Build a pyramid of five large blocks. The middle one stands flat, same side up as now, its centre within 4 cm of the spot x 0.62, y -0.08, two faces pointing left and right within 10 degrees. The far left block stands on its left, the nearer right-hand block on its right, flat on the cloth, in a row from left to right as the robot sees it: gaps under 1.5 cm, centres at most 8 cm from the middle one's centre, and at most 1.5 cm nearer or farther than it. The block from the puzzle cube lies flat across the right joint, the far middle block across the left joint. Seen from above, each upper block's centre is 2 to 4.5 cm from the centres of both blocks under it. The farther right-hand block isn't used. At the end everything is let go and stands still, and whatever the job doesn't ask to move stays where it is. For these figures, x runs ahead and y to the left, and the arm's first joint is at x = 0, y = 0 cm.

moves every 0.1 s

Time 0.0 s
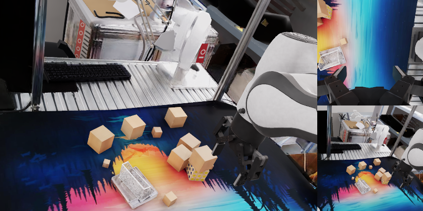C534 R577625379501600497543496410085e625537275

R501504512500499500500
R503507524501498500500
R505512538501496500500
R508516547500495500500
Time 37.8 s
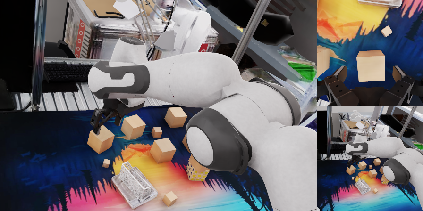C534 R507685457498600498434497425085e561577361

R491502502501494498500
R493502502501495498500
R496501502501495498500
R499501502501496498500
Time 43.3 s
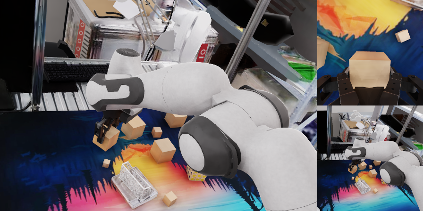C534 R510694460500600500453500412057e561582364

R540485497499473499490
R536487494499472499490
R532488492499471499490
R531489492500471499490
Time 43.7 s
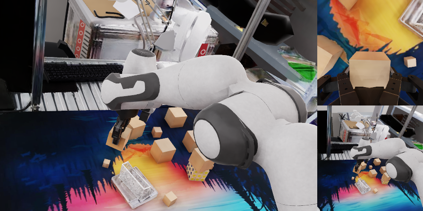C534 R520692460501600499478499402057e566576364

R531489492500471499490
R532489492500471499490
R532490492500471499490
R533490492500471500490
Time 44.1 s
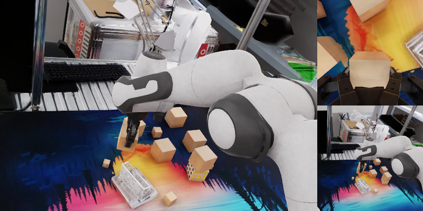C534 R529691459501600499506499400057e570571364

R534491491500471500490
R535491490500471499490
R535492488500473499490
R533493488500476499490
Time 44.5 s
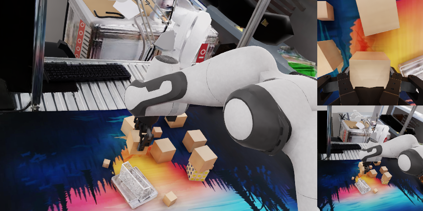C534 R538691457501600499533499405057e576566364

R529494488500479499490
R520494491501485499490
R514498492501490499490
R510501493501493499490
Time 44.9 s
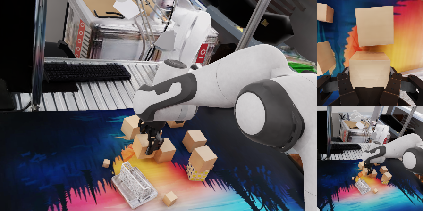C534 R543691455501600500545499411057e579563363

R508503494500495499490
R508504495500496499490
R509504497500496499490
R509504498501497499490
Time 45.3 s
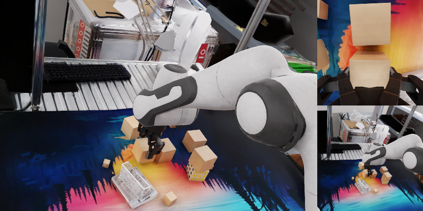C534 R544694452501600499548499412057e579563363

R509504498501497499490
R508502499501497499490
R506500501
R505498502
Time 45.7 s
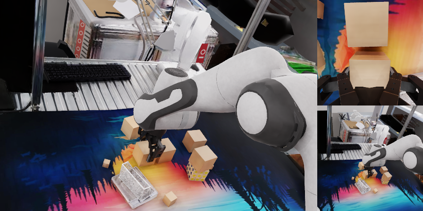C534 R545696451501600499549499413057e579563363

R505496503
R505496503
R505496503
R504496503
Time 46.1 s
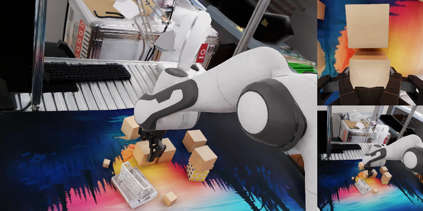C534 R545696451501600500550499414057e580563364

R503496502
R501497501
hold
hold
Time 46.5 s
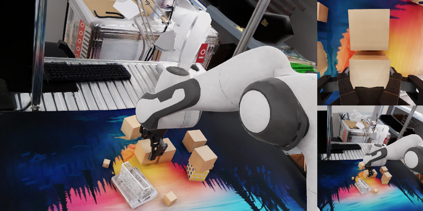C534 R546694452501600501551500414057e580562364

hold
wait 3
R503503500
R504505502
R506506503
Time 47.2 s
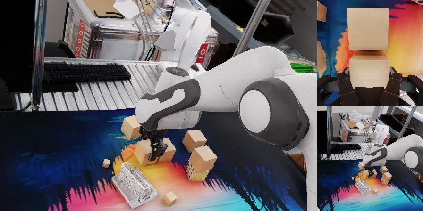C534 R546695452501600500551499414057e580562364

R505508504
R503510504
R501511504
R500512504
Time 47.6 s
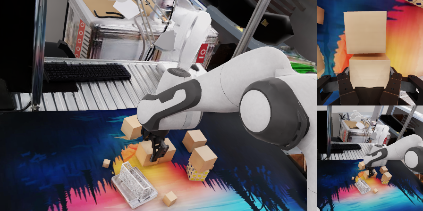C534 R548695452502600500550499413057e581562364

R499511504
R499510505
R498508505
R498507506
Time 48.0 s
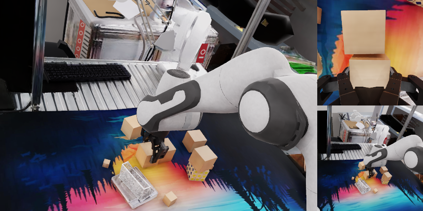C534 R548696451502600499550498414057e581563364

R498507506
R498507506
R498507506
R498505506
R498503506
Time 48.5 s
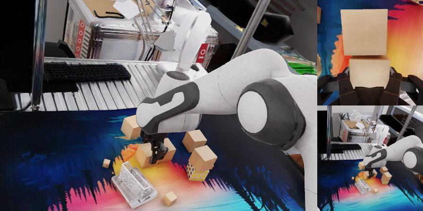C534 R548698452502600500551499414057e580564365

R498501505
R499501503
hold
hold
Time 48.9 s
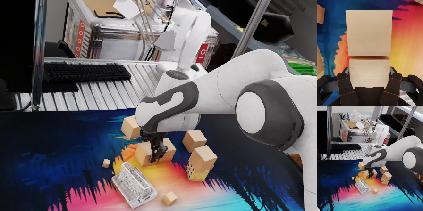C534 R547698453502600500551500414057e580564365

hold
hold
R500500499499500500528
R500500499499500500528
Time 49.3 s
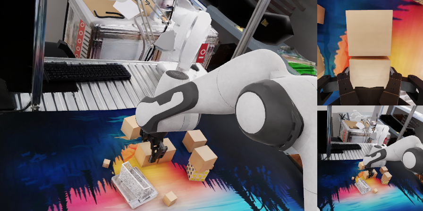C534 R547698453502600500551500414061e580564365

R500493499499500500528
R500486499499500500521
R500478498499500500512
R500471497
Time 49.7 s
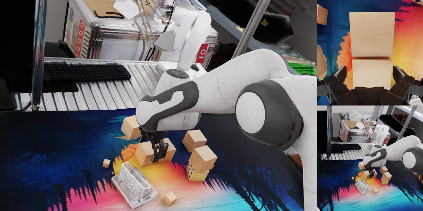C534 R547697454501600501551500414085e581564365

R511464501
R521459506499501500500
R533463512
R541469516498502499500
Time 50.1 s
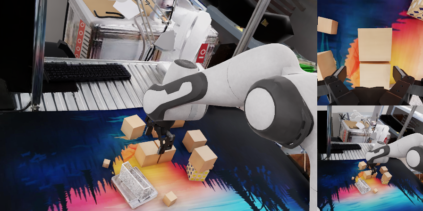C534 R552689459501600501550501413085e584561364

R543477516498502499500
R542483518498502499500
R540486518498502500500
R537488518498503500500
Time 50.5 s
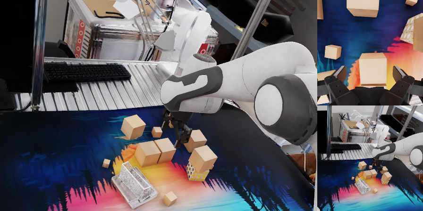C534 R565684466501600501548501412085e589561366

R537491521498503500500
R537494523498503500500
R535497523498503501500
R535499524498502501500
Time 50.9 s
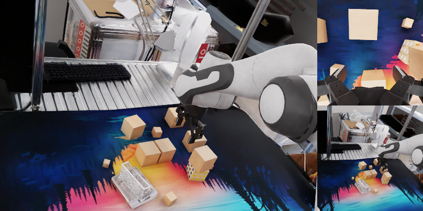C534 R577682473501600501546501411085e593563369

R533500523498502501500
R529500521
R523500518
R516501515498501500500
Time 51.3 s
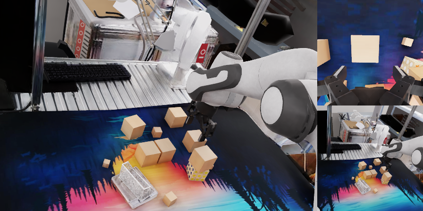C534 R587683479501600501544500410085e597566372

R512502512
R508502509
R506502508
R506501506
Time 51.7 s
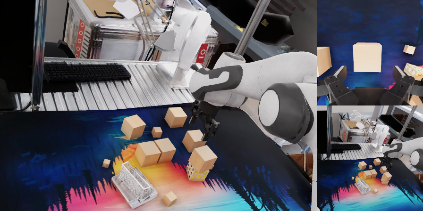C534 R591685482501600500544500410085e598569375

R506500505499501501500
R506500505
R506499505
R504499504
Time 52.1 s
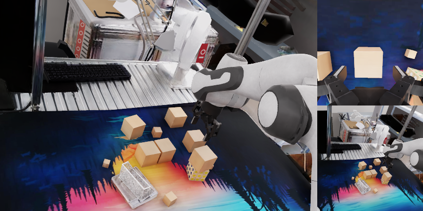C534 R593686484500600501543501410085e599571376

R502498502
R499497500
R498496499
R497496498
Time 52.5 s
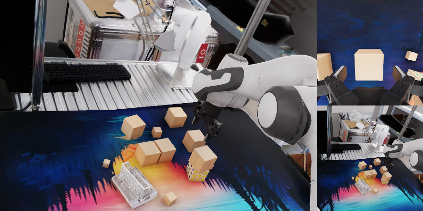C534 R594686484500600501543501410085e599572376

R497496498
R498496499
R499497499
hold
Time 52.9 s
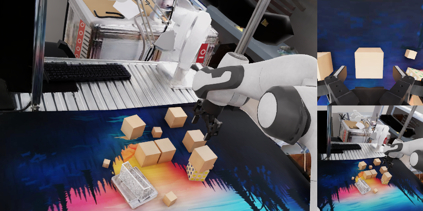C534 R593685484500600500543500410085e599572376

hold
hold
hold
hold
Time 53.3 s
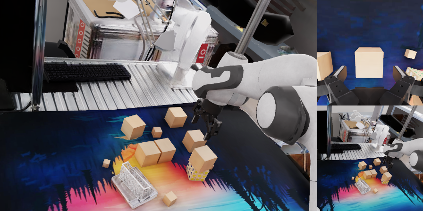C534 R593685484500600500543500410085e599572376

hold
R500511499
R500519499
R500524500
R500524501
R499522504
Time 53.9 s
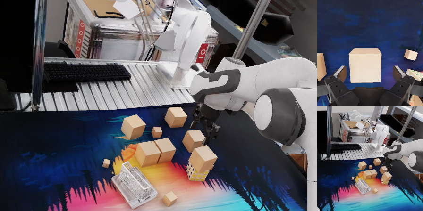C534 R594691482500600497543497410085e598574377

R499517506
R498514507
R498512508
R498511508
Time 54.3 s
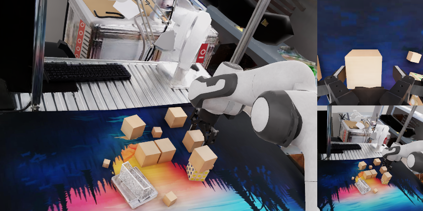C534 R594695482501600497543497410085e598576378

R498511508
R498511508
R498508508
R498506508
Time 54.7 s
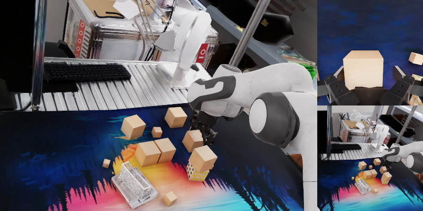C534 R594697482501600497543497410085e598577379

R498503508
R498502507
R498502507
R498502507
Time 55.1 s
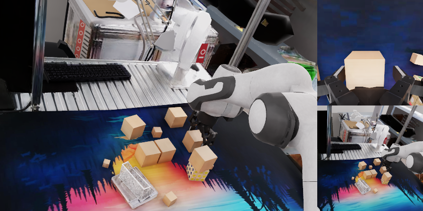C534 R594697483501600498543498410085e598578379

R498502505
R498502504
R498501502
hold
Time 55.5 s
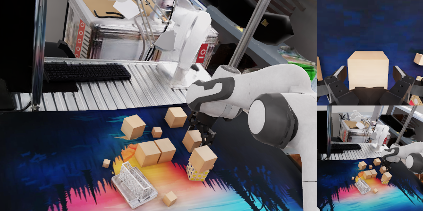C534 R593698484500600500543500410085e598578379

hold
hold
hold
hold
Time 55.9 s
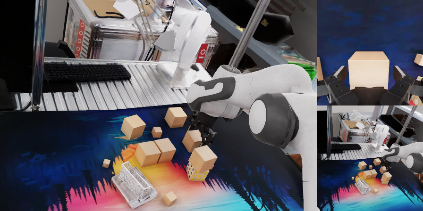C534 R593698484500600500543500410085e599579380

hold
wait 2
R500500499499500499460
R501500499499500499460
R501500499499500499460
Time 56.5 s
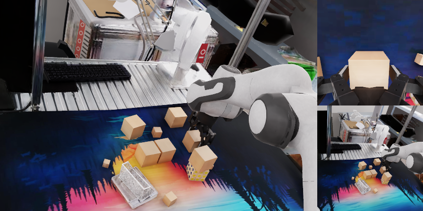C534 R593698484500600500543500410068e599579380

R501500499499500499460
R501500499499500499460
R501500499499500499460
R501500499499500499460
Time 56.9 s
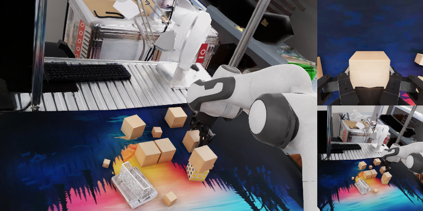C534 R593698484500600500543500410057e599579380

R501500499499500499460
hold
hold
hold
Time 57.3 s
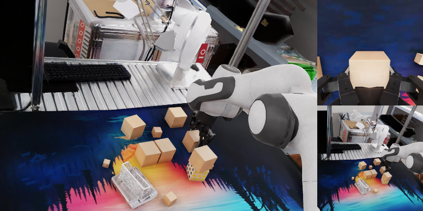C534 R593698484500600499543499410057e598579380

hold
R501494499
R501487499
R492479493
R483470486501499500490
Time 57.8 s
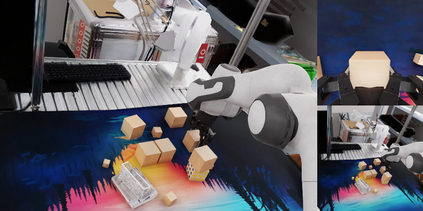C534 R593697484501600499544499410057e598578379

R473473477501497500490
R469477469500496500490
R470484465500497500490
R475489467500497501490
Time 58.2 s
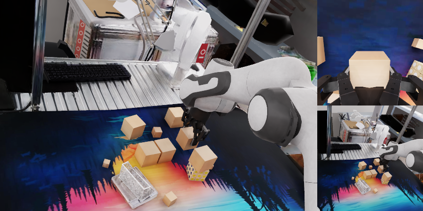C534 R584692479501600498548497413057e595574376

R485492474
R490495479
R493497483
R492498485503500501490
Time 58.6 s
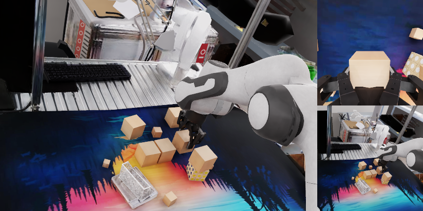C534 R581694475501600497550496414057e593571375

R491498486503500501490
R490498486503500501490
R490497487503500501490
R491496487503501501490
